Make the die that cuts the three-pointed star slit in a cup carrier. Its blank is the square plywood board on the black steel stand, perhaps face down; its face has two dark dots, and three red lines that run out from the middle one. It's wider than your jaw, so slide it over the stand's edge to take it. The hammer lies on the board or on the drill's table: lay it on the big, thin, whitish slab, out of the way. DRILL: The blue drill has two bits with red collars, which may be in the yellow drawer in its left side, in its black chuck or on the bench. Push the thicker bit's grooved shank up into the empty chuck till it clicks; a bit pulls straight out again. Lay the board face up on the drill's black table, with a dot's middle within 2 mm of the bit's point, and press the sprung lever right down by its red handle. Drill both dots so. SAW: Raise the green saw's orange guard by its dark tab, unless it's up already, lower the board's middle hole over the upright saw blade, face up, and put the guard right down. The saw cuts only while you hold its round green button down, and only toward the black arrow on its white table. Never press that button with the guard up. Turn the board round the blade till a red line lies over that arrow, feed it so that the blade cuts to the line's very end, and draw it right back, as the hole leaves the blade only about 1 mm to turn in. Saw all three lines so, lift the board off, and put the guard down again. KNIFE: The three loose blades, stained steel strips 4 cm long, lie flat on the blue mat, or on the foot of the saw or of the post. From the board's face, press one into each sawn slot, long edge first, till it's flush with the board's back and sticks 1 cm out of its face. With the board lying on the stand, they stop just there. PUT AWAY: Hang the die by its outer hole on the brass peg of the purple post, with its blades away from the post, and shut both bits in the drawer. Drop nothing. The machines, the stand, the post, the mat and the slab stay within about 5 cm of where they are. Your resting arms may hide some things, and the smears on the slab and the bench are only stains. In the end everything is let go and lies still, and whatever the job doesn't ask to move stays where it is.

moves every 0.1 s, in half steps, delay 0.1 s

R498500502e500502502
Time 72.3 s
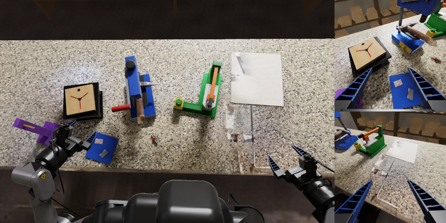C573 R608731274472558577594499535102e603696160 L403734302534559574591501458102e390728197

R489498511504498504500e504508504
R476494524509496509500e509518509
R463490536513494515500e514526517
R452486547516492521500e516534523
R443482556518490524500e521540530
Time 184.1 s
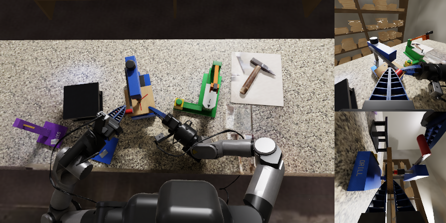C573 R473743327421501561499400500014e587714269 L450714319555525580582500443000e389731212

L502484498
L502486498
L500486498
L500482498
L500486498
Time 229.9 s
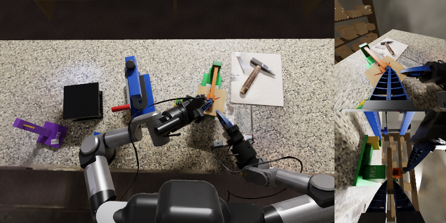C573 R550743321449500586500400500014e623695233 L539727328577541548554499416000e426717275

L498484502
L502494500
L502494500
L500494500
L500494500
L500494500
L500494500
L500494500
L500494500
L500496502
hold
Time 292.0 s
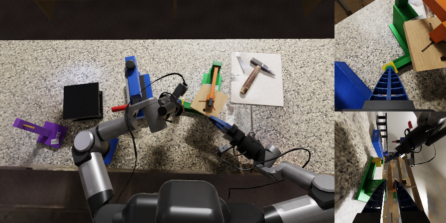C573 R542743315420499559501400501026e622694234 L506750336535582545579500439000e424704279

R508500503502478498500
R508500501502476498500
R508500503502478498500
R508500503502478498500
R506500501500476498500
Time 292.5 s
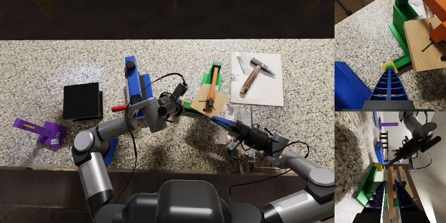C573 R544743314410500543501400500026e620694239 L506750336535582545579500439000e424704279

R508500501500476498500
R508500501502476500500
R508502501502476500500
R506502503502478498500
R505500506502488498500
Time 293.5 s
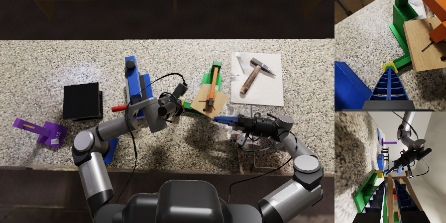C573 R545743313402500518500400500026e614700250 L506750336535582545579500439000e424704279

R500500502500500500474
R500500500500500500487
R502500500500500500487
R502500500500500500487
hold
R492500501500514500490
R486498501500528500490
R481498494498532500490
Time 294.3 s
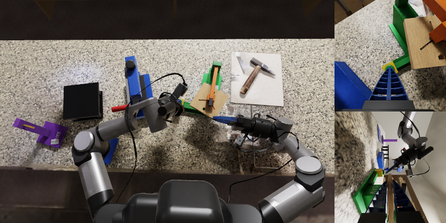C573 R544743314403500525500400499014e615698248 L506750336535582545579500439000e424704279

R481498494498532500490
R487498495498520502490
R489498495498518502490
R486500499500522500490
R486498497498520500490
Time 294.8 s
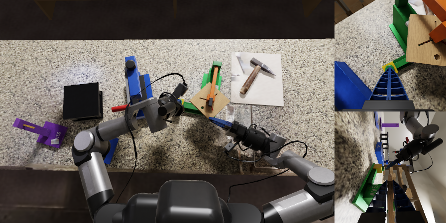C573 R540743313411500546500400499014e620694239 L506750336535582545579500439000e424704279

R486498499498518500490
R486498499498518500490
R488498499498518502490
R490498497498514502490
R490500499498512502490
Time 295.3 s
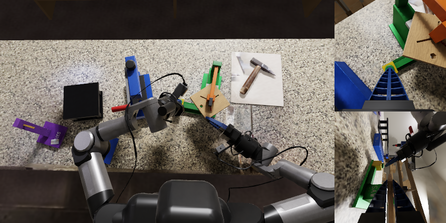C573 R537743314421500561500400500014e622695235 L506750336535582545579500439000e424704279

R490500499500512500490
R490500499500512500490
R490498499498510502490
R490498499498508502490
R490500499500508500490
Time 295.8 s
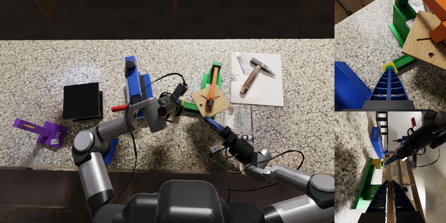C573 R535743315428500569500400500014e622697233 L506750336535582545579500439000e424704279

R492500499500506500490
R492498499500506502490
R494498501500508502490
R492498501498508502490
R492498501498508500490
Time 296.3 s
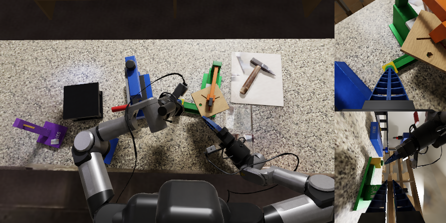C573 R534743315433500574500400500014e622700233 L506750336535582545579500439000e424704279

R492500501500508500490
R492500501500508502490
R490498501500510502490
R492498499500506502490
R494498497
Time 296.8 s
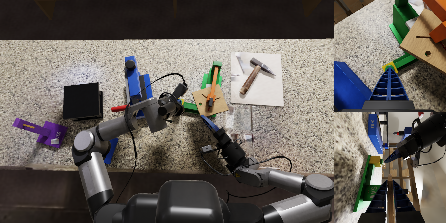C573 R532743316439500579500400500014e621703234 L506750336535582545579500439000e424704279

hold
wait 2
R502498502
R504498502
R504498502
R504500504
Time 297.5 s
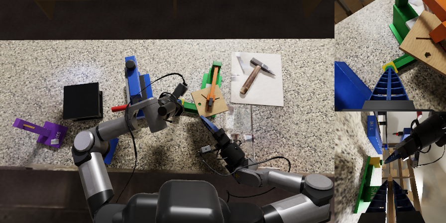C573 R532743316439500579501400500014e621703234 L506750336535582545579500439000e424704279

R502500502
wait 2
L500506500
L500512500
R500498502 L500516500
L500516500
L502512500
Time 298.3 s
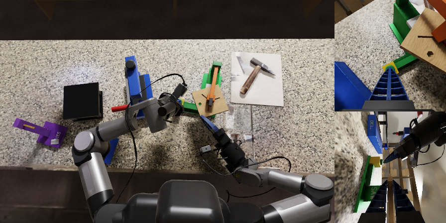C573 R532743316439500579500400500014e621703234 L506751337535582546579501439000e424704278

L500514500
L500516498
L500516496
L500516496
L500516496
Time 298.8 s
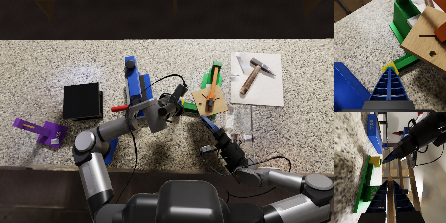C573 R532743316439500579500400500014e621703234 L507753337535582546579501439000e424705278

L500516496
L500512496
L498510496
R502500502 L498512496
R502500504 L498512496
R503500506 L498510496
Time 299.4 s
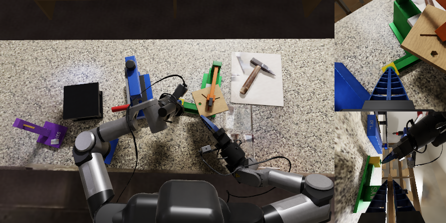C573 R532743316439500579500400500014e621703234 L507753337535581546579501439000e424706278

R503500508 L497510494
R503500508 L497512494
R503502508 L498512496
R503502508 L498510496
R501500508 L497510494
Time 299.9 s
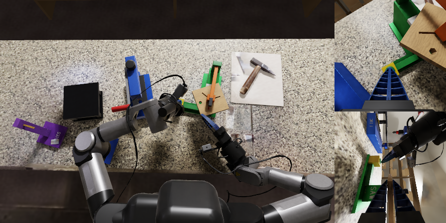C573 R533743318439500579500400500014e621703234 L507753337535581546579501439000e424706278

R501500506 L497512494
L498512496
L498510496
L497510494
L497512494
L498512496
L498510496
L497510494
L497512494
L497512494
L498510496
L498510496
L497512494
R500500502500502500490 L497512494
R500500504 L497510494
R501500506498504500490 L498510496
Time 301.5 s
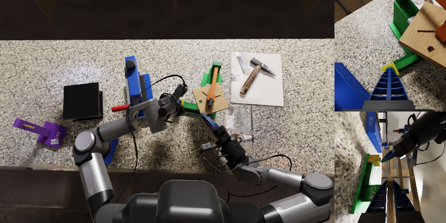C573 R533743319439500579500400500014e621703235 L507753337535581546579501439000e424706278

R501500508 L498512496
R501498508500504500490 L497512494
R501500508 L497510494
R501500506500504500490 L497510494
R503500508 L497512494
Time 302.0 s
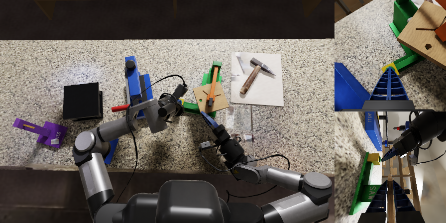C573 R533743320442500581500400500014e620704235 L507753337535581546579501439000e424706278

R503498508 L497512494
R503500508 L498510496
R503500508 L497510494
R503500508 L497512494
R503500510 L497512494
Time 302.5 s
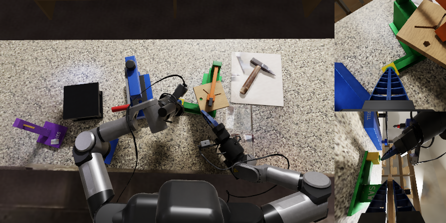C573 R533743322442501582500400500014e620704236 L507753337535581546579501439000e424706278

R503500510 L497510494
R503500508 L497510494
R503500508 L498512496
R503500508 L497512494
R503500508 L497510494
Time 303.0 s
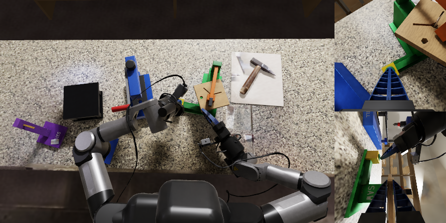C573 R534743324442501582500400500014e620704236 L507753337535581546579501439000e424706278

R503500506 L497510494
R503500506 L497512494
R503500506 L497512494
R502500504 L497510494
R503500506 L497510494
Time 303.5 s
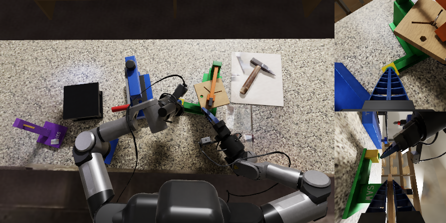C573 R534743325442501582500400500014e620704237 L507753337535581546579501439000e424706278

R503500508 L497512494
R503500506 L497512494
R503500506 L497510494
R503500506 L497510494
R502500504 L497512494
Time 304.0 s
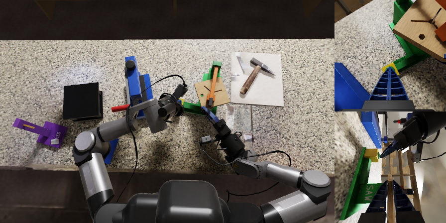C573 R534743326442500582500400500014e619704237 L507753337535581546579501439000e424706278

R502500504 L497512494
R503500506 L497510494
R503500506 L497510494
R503500506 L497512494
R502500504 L497512494
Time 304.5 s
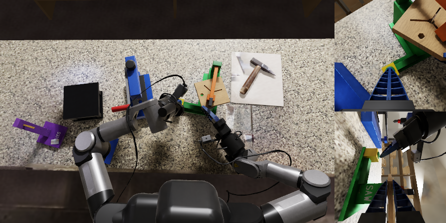C573 R534743327442501581500400500014e619704237 L507753337535581546579501439000e424706278

R504500504 L497510494
R504500504 L497510494
R504500504 L497512494
R504500504 L497512494
R504500504 L497510494
R504500504 L497510494
R504500504 L497512494
R504500504 L497512494
R504500504 L497510494
R504500504 L497510494
R504500504 L497512494
R502500502500498500490 L497512494
R502500498500494500490 L497510494
R502502498500494500490 L497510494
R500502496 L497512494
R499502494 L497512494
R499502492 L497510494
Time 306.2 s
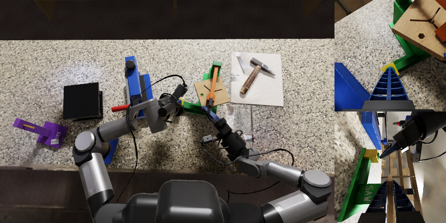C573 R534743327439500580500400500014e620704237 L507753337535581546579501439000e424706278

R497502490 L497510494
R497502488 L497512494
R497504488 L497512494
R497504488 L497510494
R497504488 L497510494
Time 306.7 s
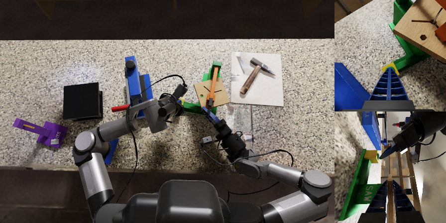C573 R534743325440500580500400500014e620703237 L507753337535581546579501439000e424706278

R499504492 L497512494
R499504494 L497512494
R500504496 L497510494
R500504496 L497510494
R500504496 L497512494
R500504496 L497512494
R500504496 L497510494
R500504496 L497510494
R500504498 L497512494
L497512494
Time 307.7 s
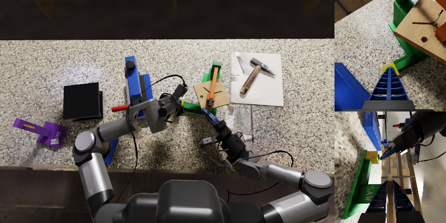C573 R534743324439500580500400500014e620703236 L507753337535581546579501439000e424706278

L497510494
L497510494
L497512494
R498500496 L497512494
R497502494500498500490 L497510494
R497500488 L497510494
R497500486 L497512494
R495500484 L497512494
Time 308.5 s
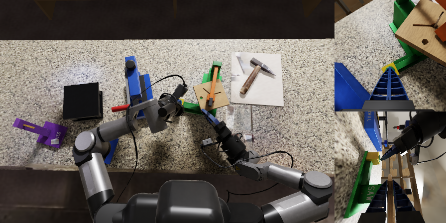C573 R533743323439500579500400500014e620703236 L507753337535581546579501439000e424706278

R495500484 L497510494
R495500484 L497510494
R497500484 L497512494
R497500488 L497512494
R497500488 L497510494
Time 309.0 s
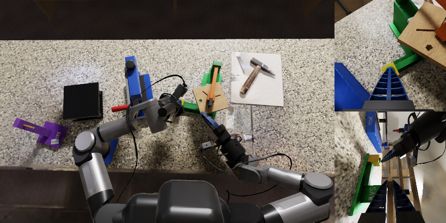C573 R533743319439500579500400500014e621703235 L507753337535581546579501439000e424706278

R497500488 L497510494
R497500490 L497512494
R500500496 L497506494
R502500498 L497502494
L497500494
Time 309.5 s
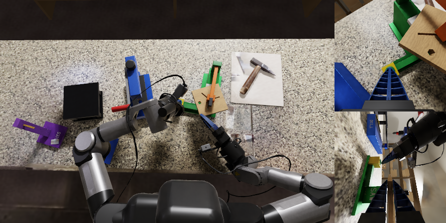C573 R531743317438500579500400500014e621703234 L507753337535582546579500439000e424706278

R504500498 L500498496
L500498496
L500498496
R502500500 L500498496
R502500498 L500496496
